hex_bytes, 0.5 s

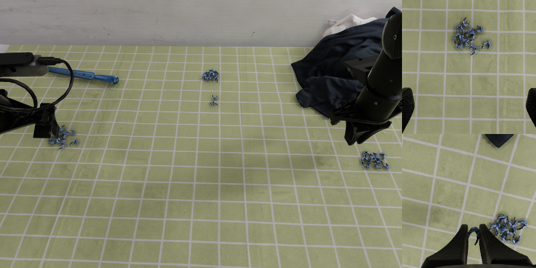R 285 466 425, -3 100 8, 98 1 20, 12. L -302 403 387, 1 89 45, 100 1 -3, 99. Camera 525, -1 73 68, 100 1 0

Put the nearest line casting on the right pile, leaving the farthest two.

74190583F802780860FFF7838287D28118597F8005
